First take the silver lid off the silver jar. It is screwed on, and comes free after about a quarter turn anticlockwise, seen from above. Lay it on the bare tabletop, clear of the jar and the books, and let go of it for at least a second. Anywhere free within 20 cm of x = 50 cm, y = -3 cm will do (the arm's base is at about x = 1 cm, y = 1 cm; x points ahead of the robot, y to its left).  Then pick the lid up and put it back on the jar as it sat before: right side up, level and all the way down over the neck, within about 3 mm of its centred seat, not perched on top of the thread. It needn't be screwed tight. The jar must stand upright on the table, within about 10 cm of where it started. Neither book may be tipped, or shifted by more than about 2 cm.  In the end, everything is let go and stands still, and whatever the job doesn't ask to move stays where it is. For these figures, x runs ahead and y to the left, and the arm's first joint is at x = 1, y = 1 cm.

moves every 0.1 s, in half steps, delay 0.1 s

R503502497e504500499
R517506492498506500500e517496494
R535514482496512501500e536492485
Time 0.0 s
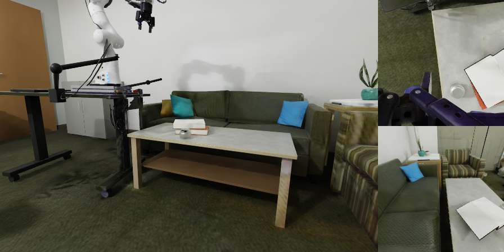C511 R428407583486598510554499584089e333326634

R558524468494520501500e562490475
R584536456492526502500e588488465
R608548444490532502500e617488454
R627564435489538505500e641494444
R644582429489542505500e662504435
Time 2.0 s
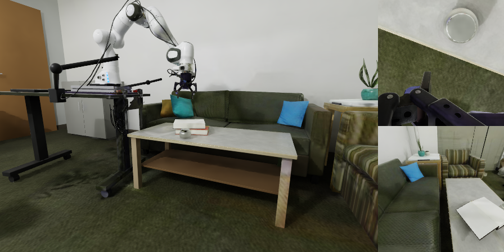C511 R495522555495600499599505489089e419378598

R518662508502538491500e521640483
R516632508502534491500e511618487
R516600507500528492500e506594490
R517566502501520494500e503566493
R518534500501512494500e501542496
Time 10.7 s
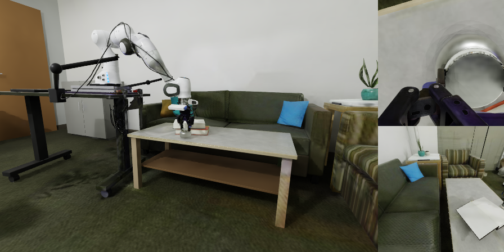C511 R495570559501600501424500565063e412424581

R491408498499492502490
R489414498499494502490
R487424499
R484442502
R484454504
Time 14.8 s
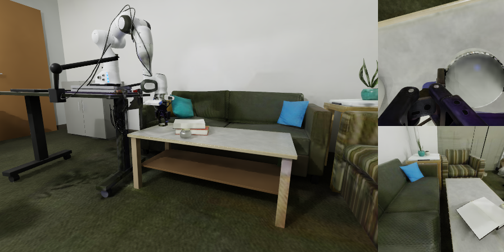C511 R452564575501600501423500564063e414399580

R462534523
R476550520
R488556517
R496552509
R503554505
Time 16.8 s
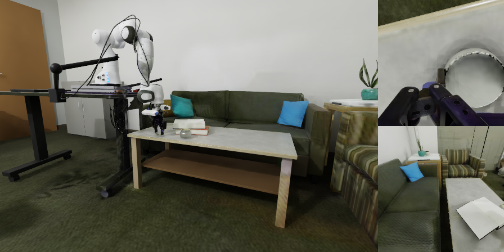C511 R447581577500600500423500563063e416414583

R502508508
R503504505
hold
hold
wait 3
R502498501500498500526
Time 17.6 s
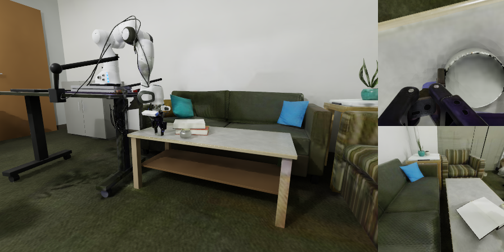C511 R447582577500600500422500563063e416415584

R500496502500500500526
R496496501500500502526
R496496499500500502520
R493496497500500502511
R493496497
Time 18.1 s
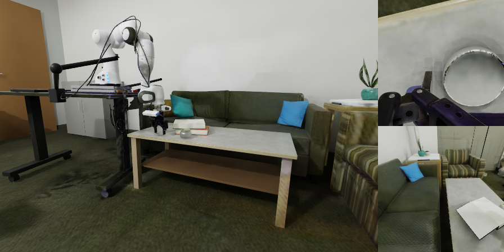C511 R448582578501600500422500562088e416415584

R491496498
R491496498
R491496498
R491496498
R491496498
R494496499
R494496499
R496496501
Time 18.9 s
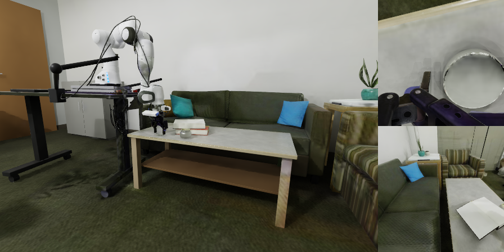C511 R447582577500600500422500563089e416415583

R499496502
R500496502
R500494500
R502494500
R500496498
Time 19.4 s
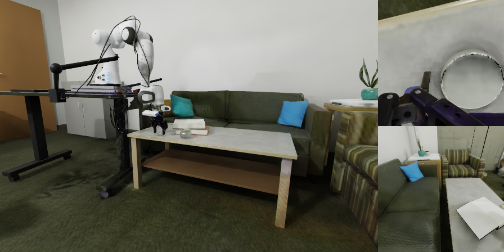C511 R447582578500600500422500563089e416415583

hold
hold
hold
hold
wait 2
R505500503500500500460
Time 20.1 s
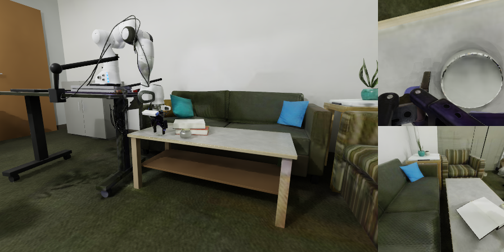C511 R447582578499600500422499563089e416414583

R509500504500500500460
R509500504500500500460
R507500503500500500460
R504502499498500500460
R503502497498500500460
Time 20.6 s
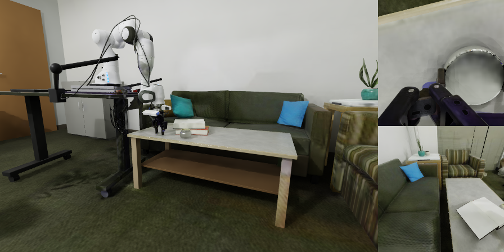C511 R448581579500600501422499562063e416414583

R503482497498502500460
R503462497498506500460
R501422498498512500490
R500386500498518500490
R519366493498522500490
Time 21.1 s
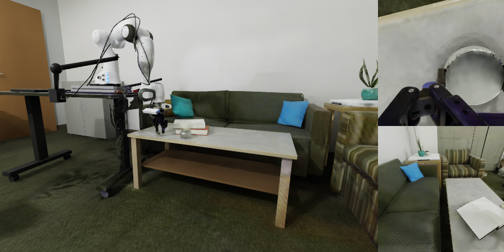C511 R449575578500600501423500564063e416407583

R536356487498524500490
R557388480500524502490
R568424476500524502490
R576456472502522501490
R581484469502520500490
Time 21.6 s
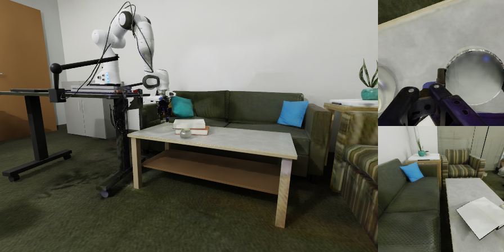C511 R458556574500600499430500571063e413392581

R589500467502518500490
R596510463502518500490
R602516464501518498490
R607522465501518498490
R599528466501516498490
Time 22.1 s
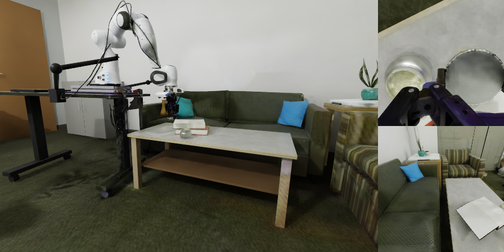C511 R474550567499600499438500579063e411392579

R592530470501516498490
R582532473501516498490
R571532477501514498490
R557530482501512498490
R550530486501510498490
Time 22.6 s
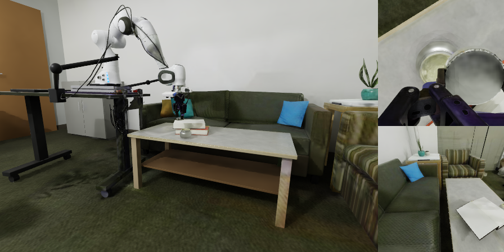C511 R486550562499600499444500583063e413398579

R545528489501510498490
R541526492501510498490
R540526495501508498490
R538526495501508498490
R536524496501508498490
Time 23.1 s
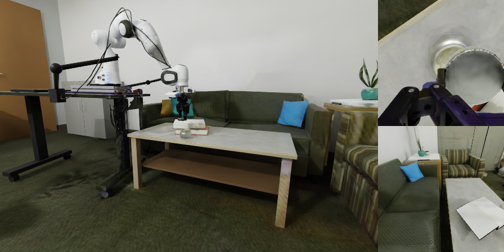C511 R491551561499600500447500585063e413401579

R536524496500510500490
R530524497500508500490
R527524500500506500490
R521524503
R517524504
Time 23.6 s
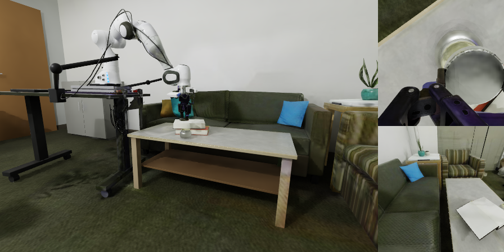C511 R493551559499600500449500586063e414404580

R515524503
R515524503
R515520501
R514514497
R509506494
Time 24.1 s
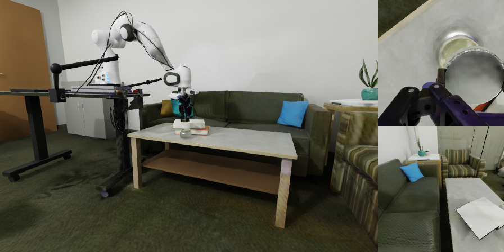C511 R495554561499600501451499587063e414406581

R504500491
R500496492
R497496495
R496496499
R496498501
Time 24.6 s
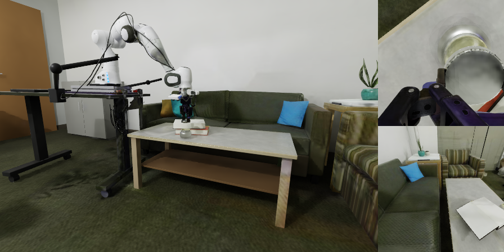C511 R496554559499600500451500587063e415408581

R497498503
R497496503
R497496503
R497496503
R497496503
R497496503
R497496503
R497516503
R495534503
R496550501
R500562500
R507552496
R513550495
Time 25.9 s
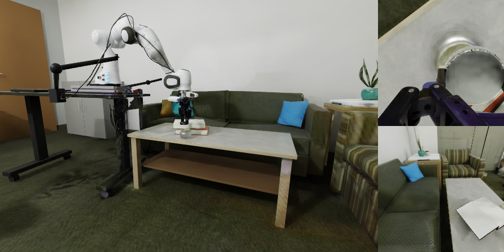C511 R493559561498600500451498587063e415411582

R517546492
R519540492
R519538492
R516538490
R516536490
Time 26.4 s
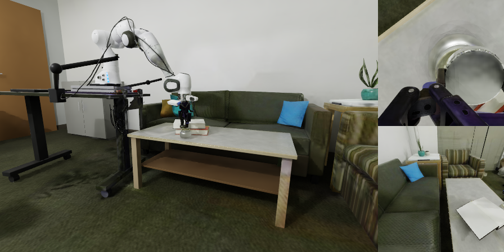C511 R494564561498600501450498587063e415417583

R514536491
R514536491
R511534493
R505534497
R501532498
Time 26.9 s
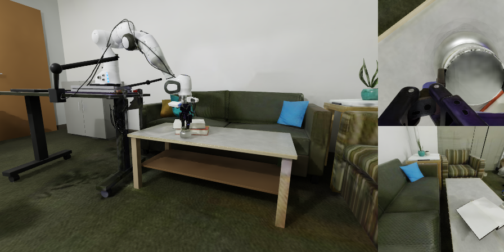C511 R495566560499600500450500587063e415420584

R501528498
R503522497
R507516494
R507516494
R507516494
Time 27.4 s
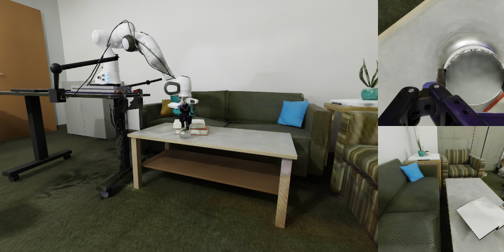C511 R495568560499600500450499587063e415422584

R503516497
R500516500
R497516503
R495516503
R495516505
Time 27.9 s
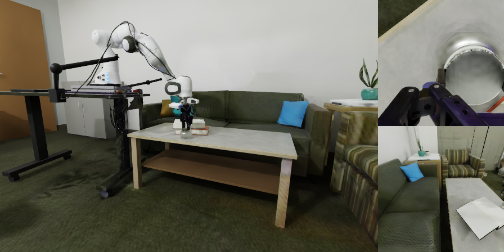C511 R496568559499600499451500587063e415423585

R493516506
R493516506
R493516506
R493516506
R497500503
R500486500
R500480500
R500476500
R498476500501514498490
R498476500501528498490
R498476500501540498490
R500476500500546498490
R500476500500548498490
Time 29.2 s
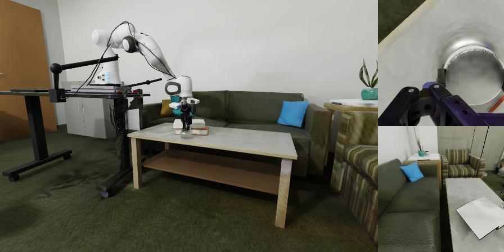C511 R496568559499600501463499593063e415423585

R500476500498550499490
R500476498498550499490
R500476498498550499490
R500476498498550499490
R500476498496552499490e517462512
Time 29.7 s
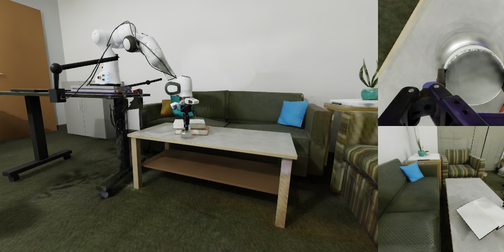C511 R496568559499600502489498599063e416423586

R498478500496538499490e515466511
R496482501496524499490
R496488501498514499490
R495494497498510499490
R493494497498508499490
